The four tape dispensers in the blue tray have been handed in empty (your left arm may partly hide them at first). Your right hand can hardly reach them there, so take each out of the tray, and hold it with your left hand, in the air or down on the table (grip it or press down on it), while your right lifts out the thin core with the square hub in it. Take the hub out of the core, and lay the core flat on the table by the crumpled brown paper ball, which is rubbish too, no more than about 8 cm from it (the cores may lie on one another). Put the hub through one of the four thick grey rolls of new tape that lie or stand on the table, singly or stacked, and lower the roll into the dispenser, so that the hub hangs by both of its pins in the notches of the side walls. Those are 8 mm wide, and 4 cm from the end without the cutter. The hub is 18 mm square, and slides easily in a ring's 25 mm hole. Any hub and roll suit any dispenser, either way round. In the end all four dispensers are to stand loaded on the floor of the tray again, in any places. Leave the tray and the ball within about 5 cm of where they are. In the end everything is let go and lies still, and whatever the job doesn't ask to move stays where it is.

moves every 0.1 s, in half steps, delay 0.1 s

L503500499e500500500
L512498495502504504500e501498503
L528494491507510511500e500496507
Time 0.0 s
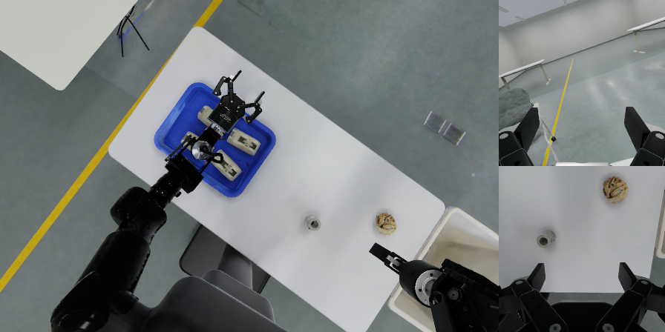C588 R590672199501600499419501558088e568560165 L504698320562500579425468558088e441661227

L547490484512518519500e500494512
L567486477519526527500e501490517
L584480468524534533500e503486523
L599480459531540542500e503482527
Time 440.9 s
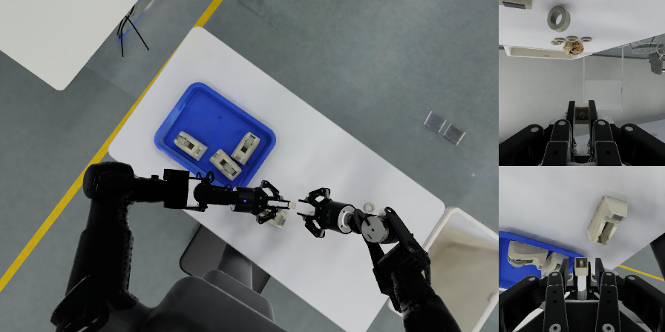C588 R543707223448585505513502599036e572601185 L532708225595529489488501401017e428649240

R510496499
R507498500
R507500497
R504502498
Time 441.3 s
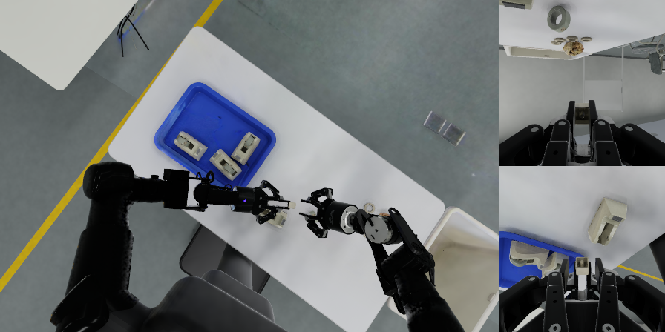C588 R544706224448585506513501599036e573600184 L532708225595529489488501401017e428649240

R502502497
hold
hold
hold
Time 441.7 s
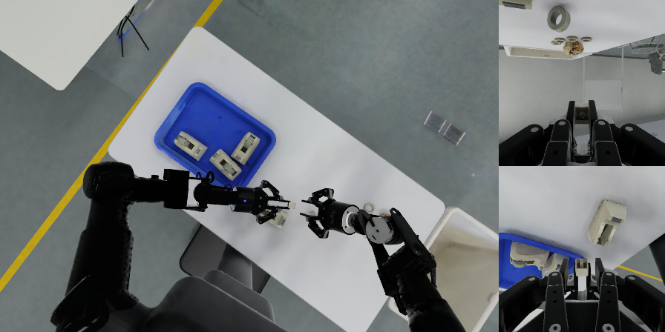C588 R544706223448585506513502599036e573600184 L532708225595529489488501401017e428649240

R499502502502504501500e501500498
R501500505504518505500e510496492
R510500511506538510500e523492481
R524498514508562514500e537488469
R546498513508586514500e552484456
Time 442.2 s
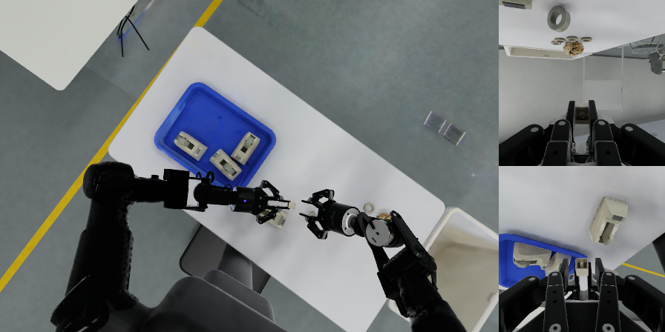C588 R544707223447584511522501597036e576600182 L532708225595529489488501401017e428649240

R572502503506606513500e560480445
R600508488504622509500e565478434
R624514464498630503500e566478428
R639518438492630498500e564478424
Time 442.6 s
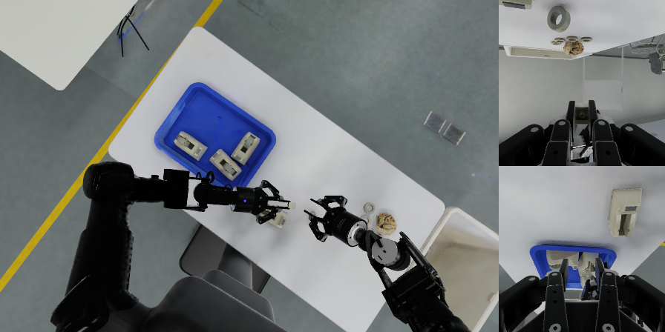C588 R550707223450580532555501584036e581598177 L532708225595529489488501401017e428649240

R641522416486622492500e557480427
R628522406483606490500e549482434
R602520414483582490500e536486447
R572514433486556492500e524490463
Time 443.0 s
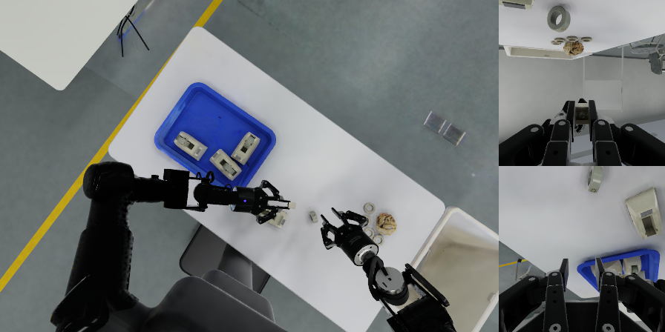C588 R563709216470582548587502550036e587596170 L532708225595529489488501401017e428649240

R546510453490536494500
R530506469493522496500
R518504481497514498500
R512502488498508499500
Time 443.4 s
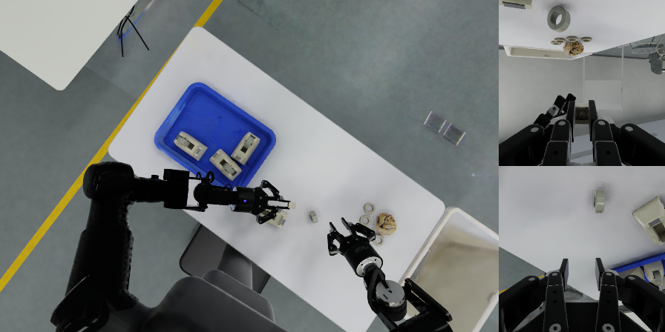C588 R569710210480585549594502534036e590595166 L532708225595529489488501401017e428649240

R509500493
R507500497
hold
hold
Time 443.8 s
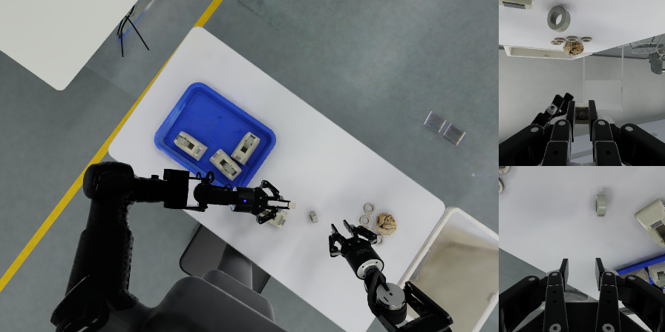C588 R570710208482586549595502531036e590595165 L532708225595529489488501401017e428649240

hold
R498500503
R498500503
R496500502
R496500502
R496500502
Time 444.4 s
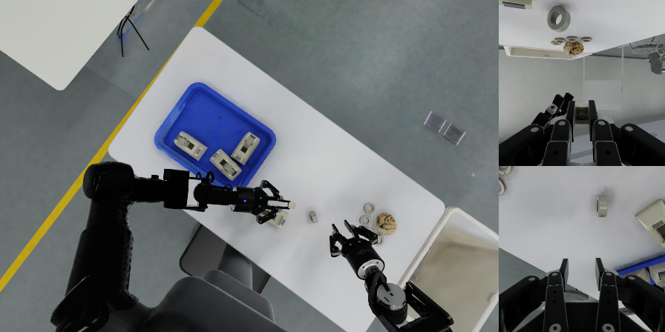C588 R571710208483586549595502531036e590595165 L532708225595529489488501401017e427649240

R496500502
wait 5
L495506509499490509500
L493510516499482518500
L488514523498472527500
L485518529499466532500
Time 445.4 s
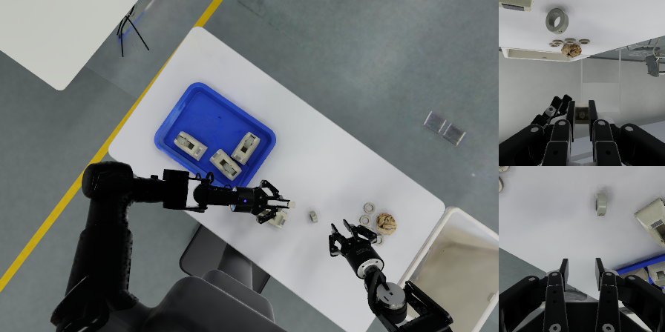C588 R570710209482585549595502532036e590595165 L532709226595532492491500400017e427649240

L488514523498472527500
L487514522500472528500e499486513
L487514522499474525500e503486514
L485514521501474526500
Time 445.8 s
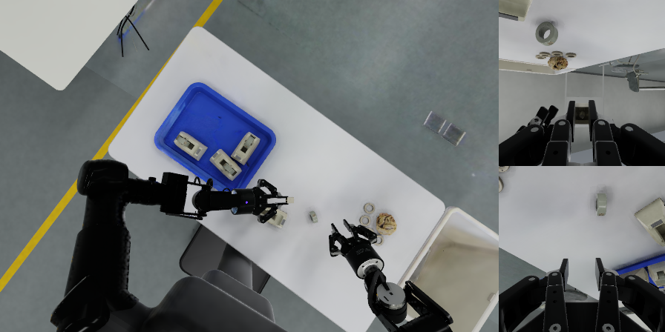C588 R570710209482585549595502532036e590595165 L531710229590543504505499400017e426647241

L486514520501476526500
L486514520501476526500
L486514520499476525500
L488512516499480521500
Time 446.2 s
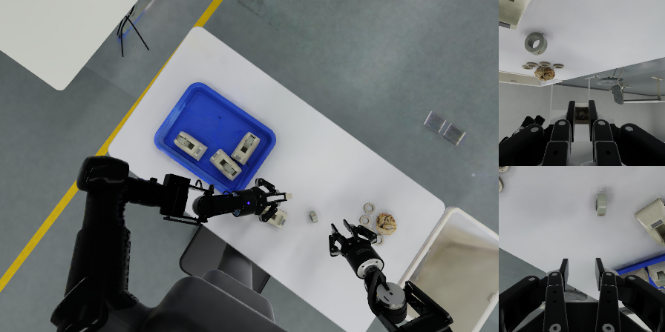C588 R570710208482585549595502532036e590595165 L530712232585552512514500401017e426646242

L492506509500486516500
L497502505501490510500
L501500503501494505500
hold
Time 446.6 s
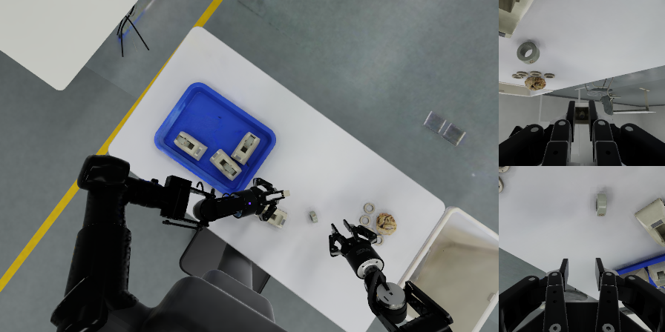C588 R570710208482585549595502532036e590595165 L529714233581556517520501402017e427646242

hold
hold
hold
hold
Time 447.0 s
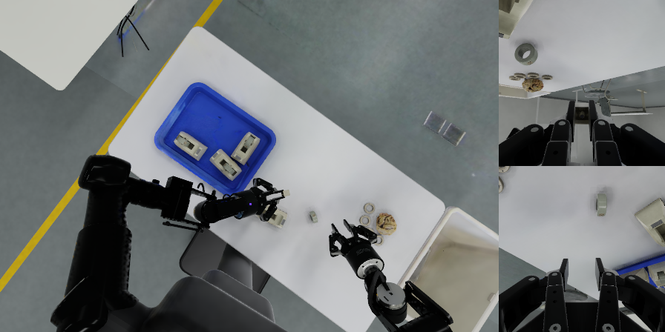C588 R570710208482585549595502532036e590595165 L529714233580557518521501402017e427647242

hold
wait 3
R498518496497500498500e499512506
R489560491490498494500e492546521
R471612483480496490500e481590535
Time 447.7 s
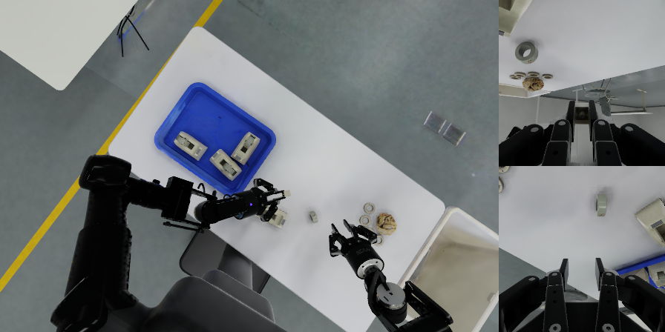C588 R570711208482586548595502532036e590596166 L529713233580557518521501402017e427647242

R449656477474494489500e470630543
R430672470471494490500e459650541
R430654470475496492500e460638532
R442614477480496495500e467604520
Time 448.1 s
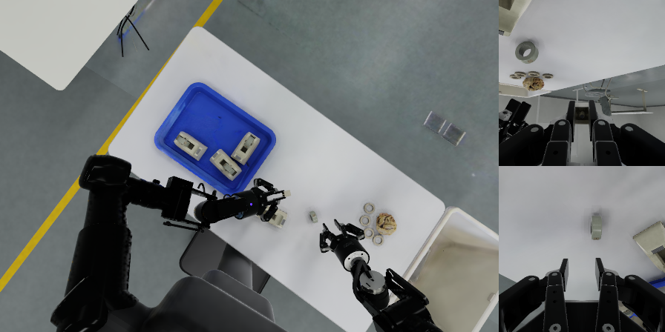C588 R567725206485590540594501533036e588607170 L529713233580557518521501402017e427647242

R456576483488498497500
R471548490491498499500
R480528495
R488518497
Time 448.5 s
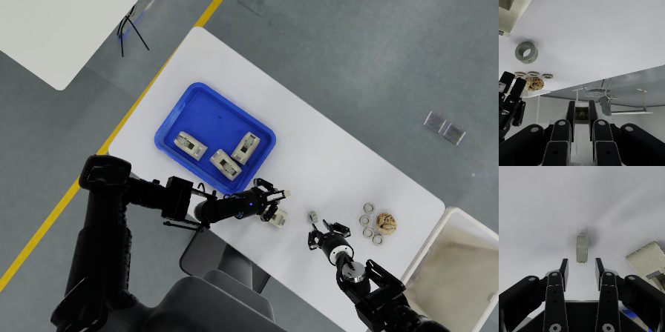C588 R561735203486593534594501534036e585617172 L529713233580557518521501402017e427647242

R491510499
R493506500
R496502500
hold
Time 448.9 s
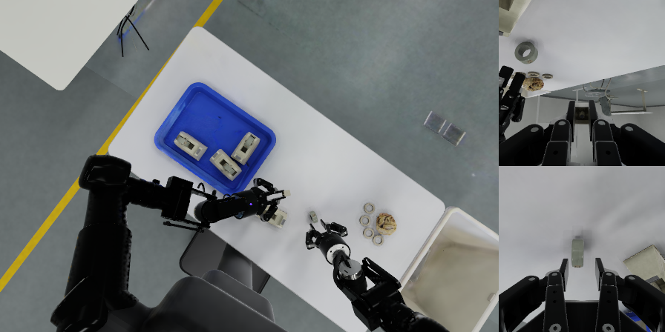C588 R560737203486593533594502535036e584618172 L529713233580557518521501402017e427647242

hold
R503496502
R503496502
R503496502
R503496502
R503496502
R504498500
hold
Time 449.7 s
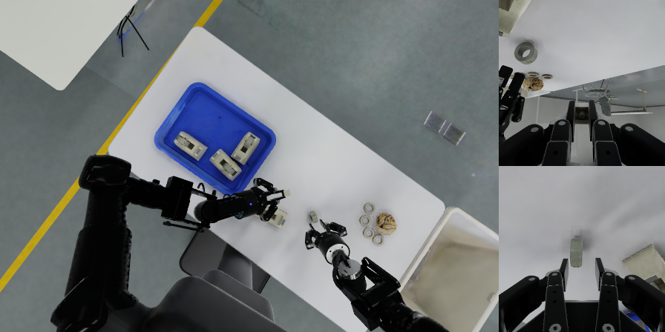C588 R560737203486593533594502535036e584618172 L529713233580557518521502402017e427647242

hold
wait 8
R499508506500502500500
R500514512
R500514512500504500500
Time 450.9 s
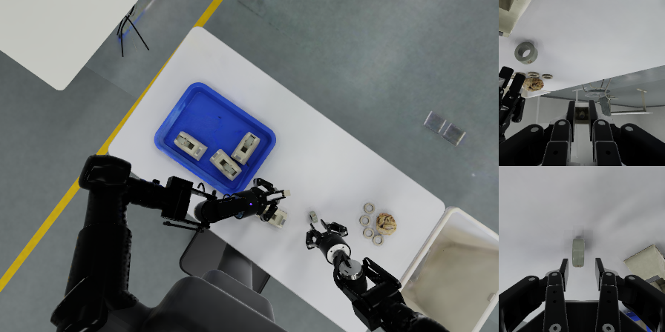C588 R561737204486593533594501534036e584619172 L529713233580557518521501402017e427647242

R498518515
R500520516500506500500
R498520515
R498522515
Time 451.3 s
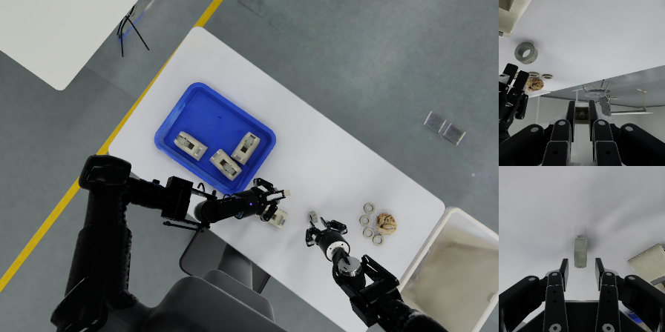C588 R561739205487593534594501533036e583620172 L529713233580557518521501402017e427647242

R499522513
R498518511
R498518508
R496516507
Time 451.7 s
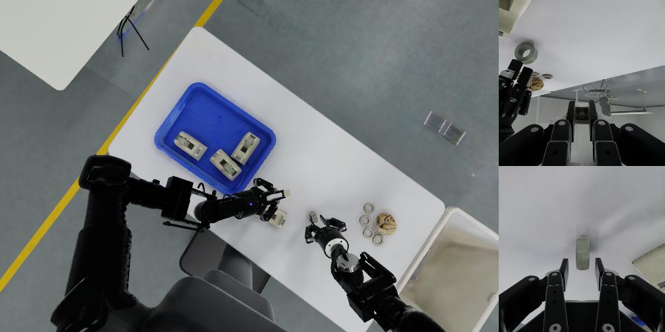C588 R561741207487593534595501532036e582622173 L529713233580557518521501402017e427647242

R497512505
R496510502
R496506502
R497504501
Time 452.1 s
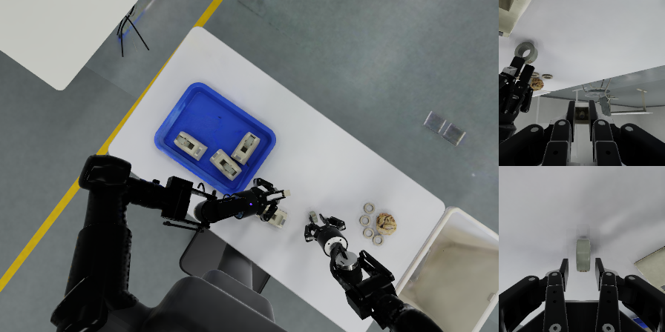C588 R561742207487593534595501532036e581624173 L529713233580557518521501402017e427647242

R497502501500502500464
R497502501500502500464
R497502501500502500478
R498502499500500500483
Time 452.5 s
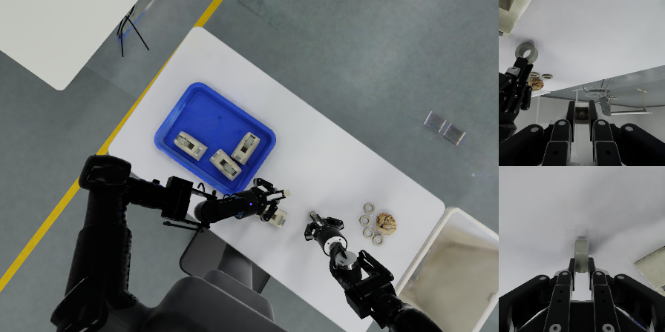C588 R560743208487593534595501531018e581624173 L529713233580557518521501402017e427647242

R499502497500500500483
R499502497500500500483
R499492497
R499480497
R501472498
R503462499
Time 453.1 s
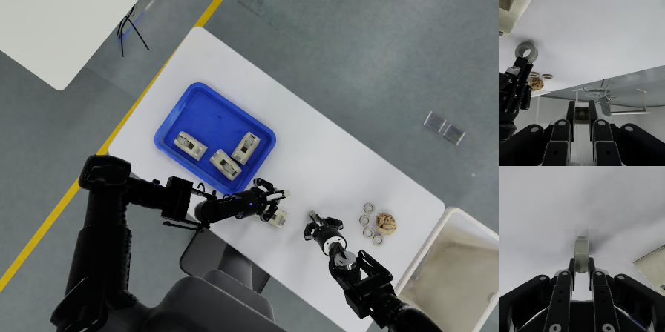C588 R560742207487593534595502531018e581624173 L529713233580557518521501402017e427647242

R507466504
R505474503
R505482503
R505486503
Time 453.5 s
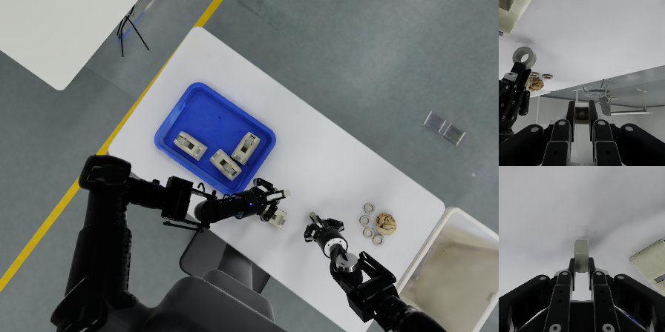C588 R560739207487593534595502531018e582621173 L529713233580557518521501402017e427647242

R507490504
R505492503
R505496503
hold
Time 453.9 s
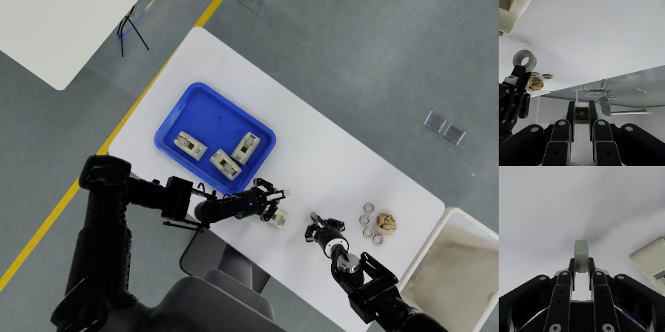C588 R560738207487593534595502531018e583620173 L529713233580557518521501402017e427647242

hold
hold
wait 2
R489488519502502501490e497496505
R459450564512510503490e494480515
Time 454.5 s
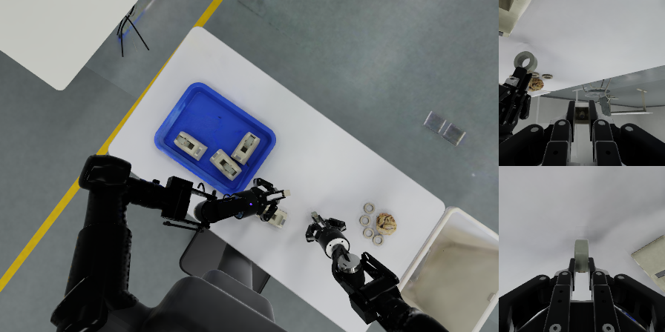C588 R561738208488593534595501531018e583619173 L529713233580557518521501402017e427647242

R423400615520518505490e487462525
R388350650528522507490e482444534
R402370626524518507490e485450529
R394356616524516507490e484446528
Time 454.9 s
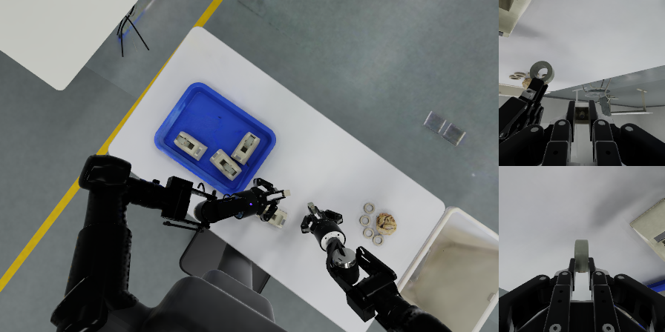C588 R554729218489590541597500525018e582616175 L529713233580557518521501402017e427647242

R407374589519512507490e484454523
R427402564513508505490e487464518
R448432541509504505490
R465456523
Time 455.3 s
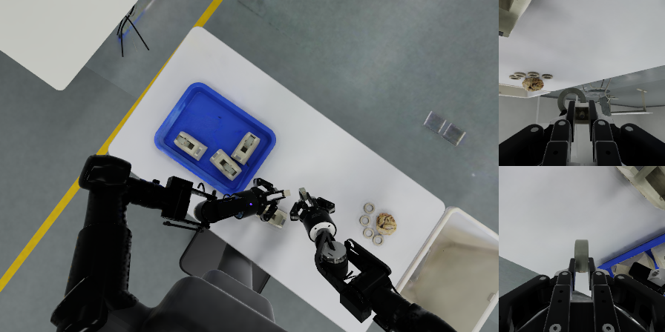C588 R544716230489586549598501520018e580611177 L529713233580557518521501402017e427647242

R478474513
R484482507
R488490505
R492494502
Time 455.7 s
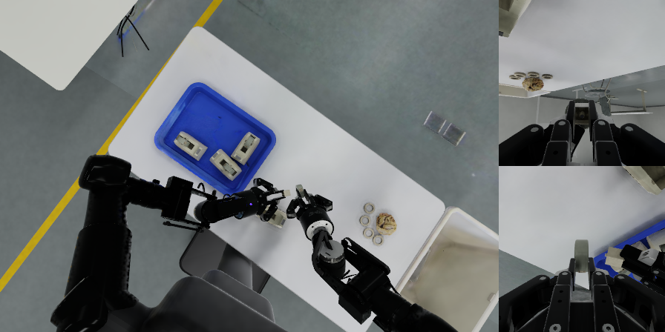C588 R541712232488586550598502519018e580610178 L529713233580557518521501402017e427647242

R496498500
hold
hold
R503504499
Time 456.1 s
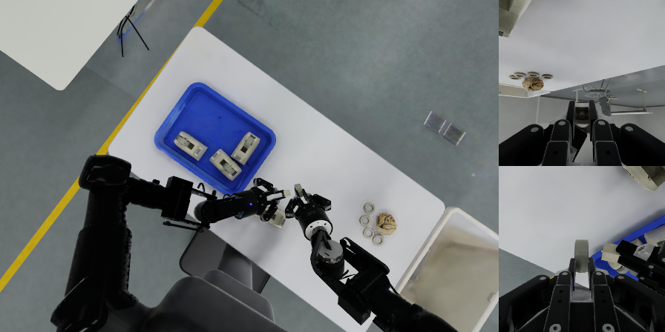C588 R540711232488585551598502520018e580609178 L529713233580557518521501402017e427647242

R503504499
R503504499
R503504499
R504504498
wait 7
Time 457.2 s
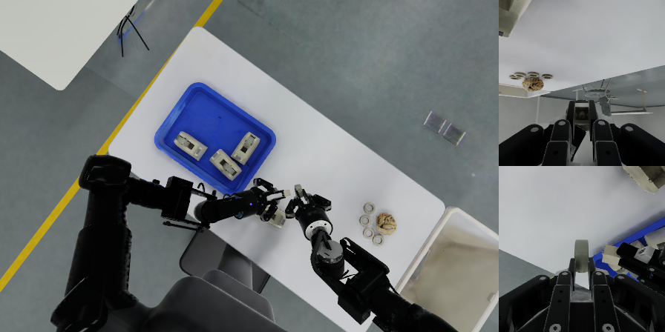C588 R541712232488586550598502520018e580610178 L529713233580557518521501402017e428647242

L516498505
L530498508
L533498508
L533498510
L532496509
L527494509500500496500
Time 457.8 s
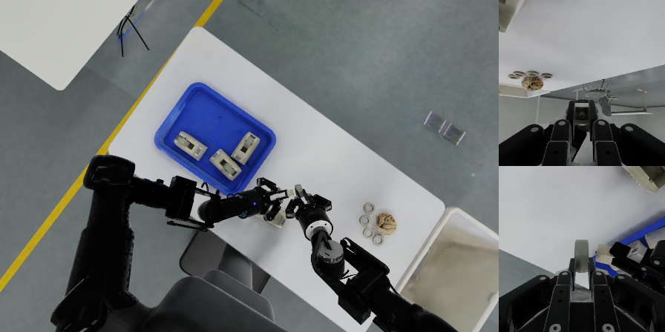C588 R541712232488586550598502520018e580610178 L532713234580557518521501402017e429647242

L524492507500500493500
L519490507503500483500e496516484
L518488506505500475500e492520479
L516492505507500465500
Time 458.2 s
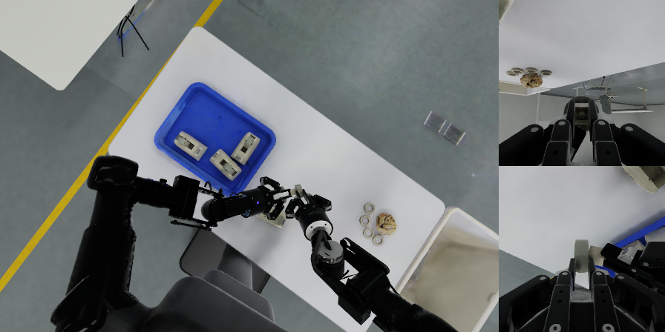C588 R541712232488586550598502520018e580610178 L535713235582554518521501402017e431649241

L512498503509500457500
L514500504509500454500
L514502504509500454500
L514502504507500465500
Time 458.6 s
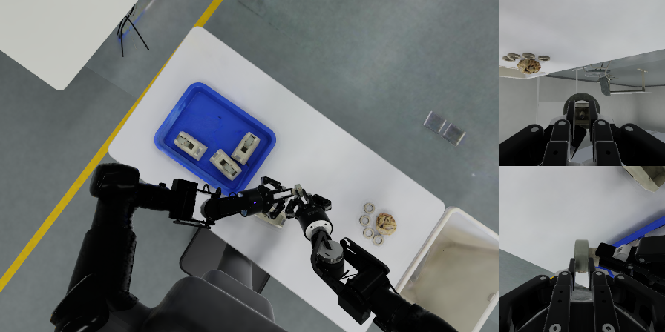C588 R541711232488585551598502519018e580610178 L536713235589541520521501402017e430652238

L517504503505500475500
L512502503505500484500e522512490
L511502502503500490500e518506497
L506500501501500494500
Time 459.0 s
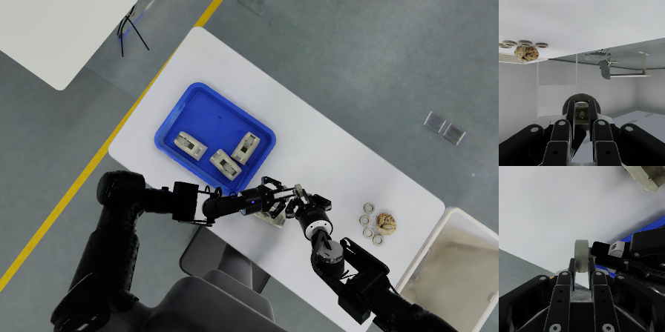C588 R541711232488585551598502519018e580610178 L537713235593531520521500402017e431655234

L505500503
L503500502
L502500504
hold
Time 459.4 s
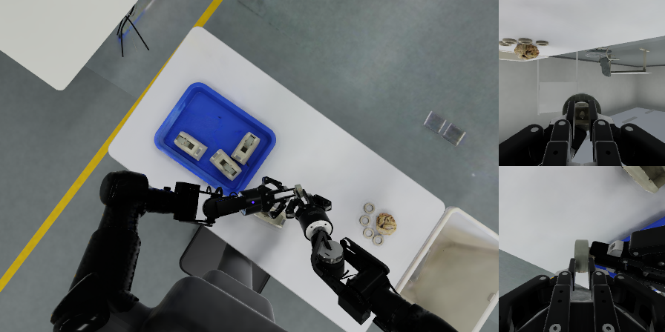C588 R541712232488586550598502520018e580610178 L538713235593529520521500402017e433655234

hold
hold
hold
hold
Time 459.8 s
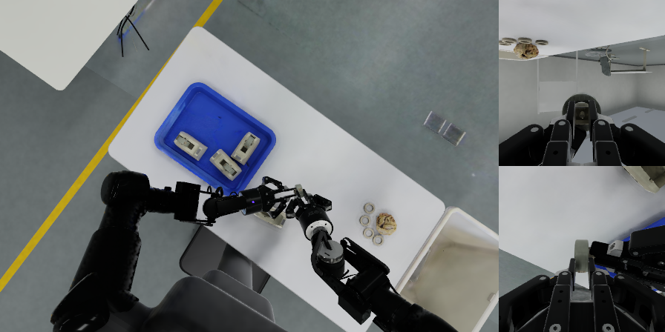C588 R541712232488586550598502519018e580610178 L538713235594529520521500402017e433655234

hold
L500498500500500500514
L500498500500500500511
L500498500500500500507
hold
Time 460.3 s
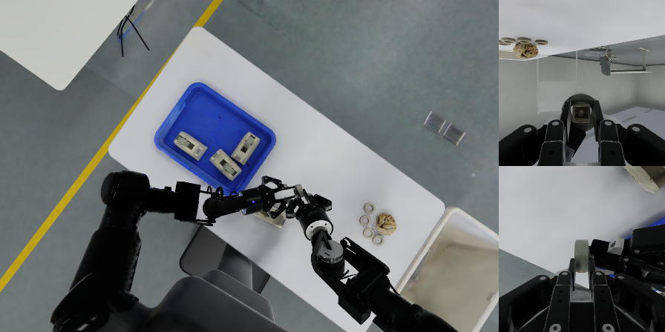C588 R541712232488586551598502519018e580610178 L538713235594529520521500402026e433655234

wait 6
L495504497499500502500
L489508496
L484510495500500504500
L480512495
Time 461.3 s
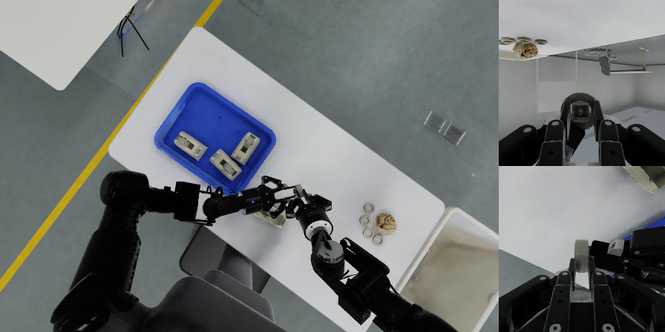C588 R541712232488586550598502520018e580610178 L538713235594529520521500402026e433655234

L478514494499500506500
L476516493498500508500
R503500502 L481514493499500506500
R503500502 L484512495
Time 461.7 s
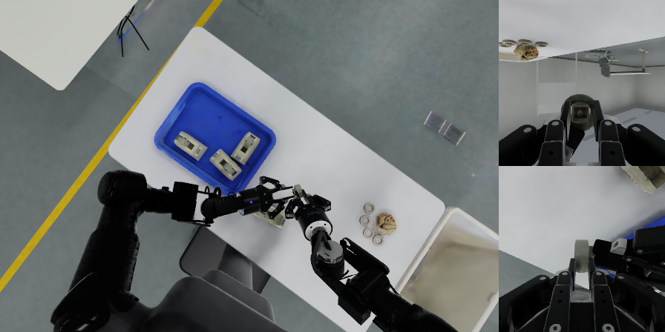C588 R540712232488586550598503520018e580610178 L536713235593530520521500402026e432655235

R503500502 L489510496
R503500502 L492510498
R503500502 L495508497
L495508497
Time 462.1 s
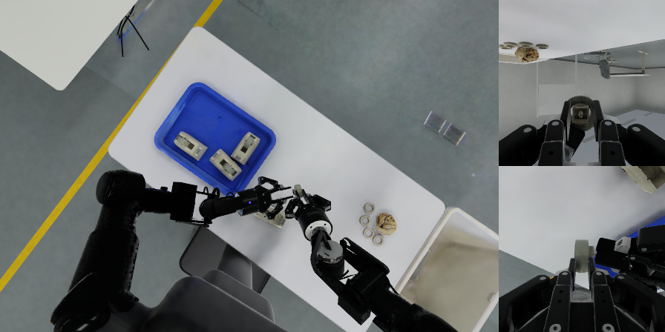C588 R540712232488586550598502520018e580610178 L535714235593531521522500402026e431655235

L494506499
L496506500
L497504501
hold
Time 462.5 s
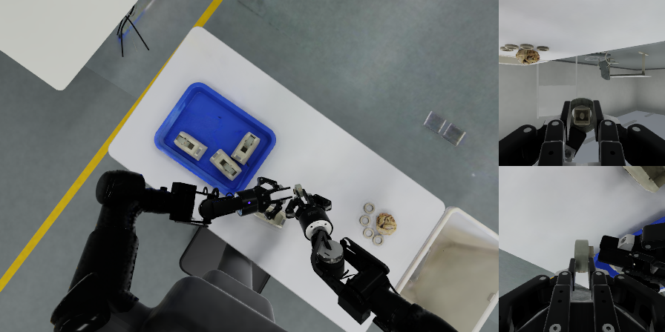C588 R541711232488585551598502520018e580610178 L534715235593532520521501402026e431655235

hold
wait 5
L503498499500500500484
L503498499500500500484
L503498499500500500490
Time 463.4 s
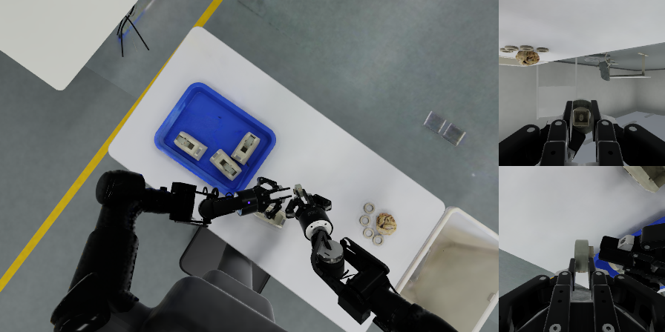C588 R541712232488585551598502519018e580610178 L534715235592532521522501402018e431655235

hold
hold
L503496499
hold
L511498502
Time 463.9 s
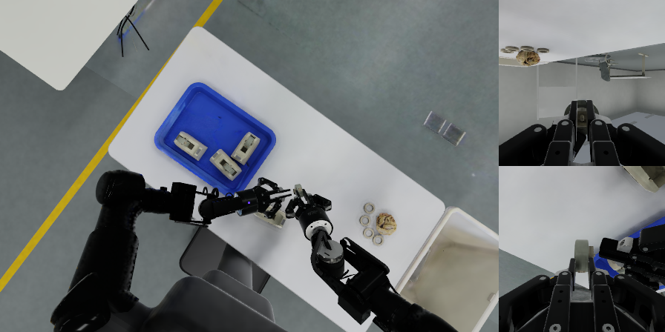C588 R541712232488586550598502520018e580610178 L534715234592532520521501402012e431655235

L519498504
L526500506
L532502509
L525502508
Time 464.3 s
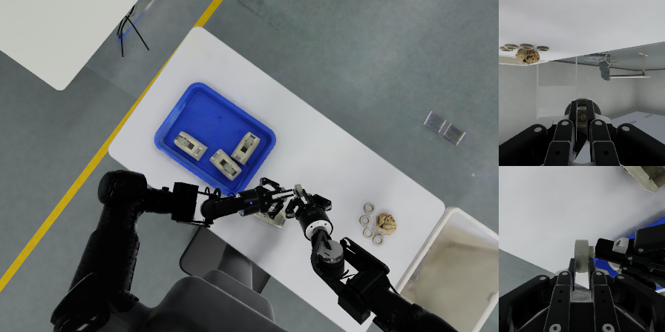C588 R541712232488586550598502520018e580610178 L536715235592532521522500402012e432655235

L519502507
L511502504
L507502504
L496502502
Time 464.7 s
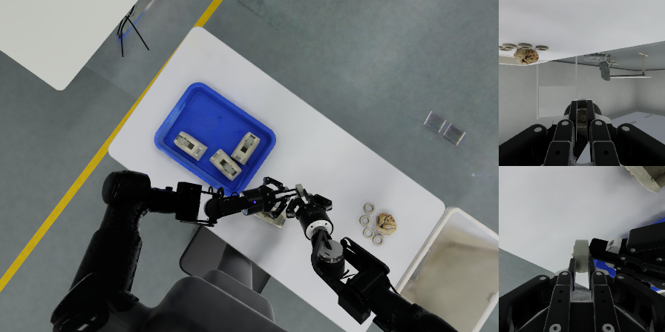C588 R541712232489586551598501519018e580610178 L539715235592532520521500402012e434655234

R496498500 L488502500
R496498500 L482502499
R496498500 L478500498
L473502498
